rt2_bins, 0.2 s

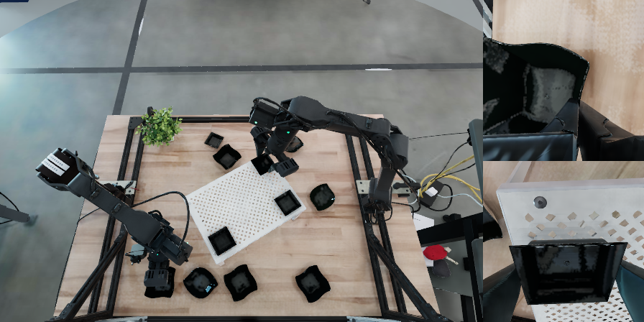R 83 -59 197, -17 29 -94, -86 -51 0, 62. L -221 272 54, -46 14 -88, 89 11 -44, 1. Camera -256 12 930, 43 0 -91, 0 -100 -1

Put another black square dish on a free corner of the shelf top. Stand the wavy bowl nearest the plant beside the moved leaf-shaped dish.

0 128 128 119 128 128 128 186 128 128 118 128 128 128 255
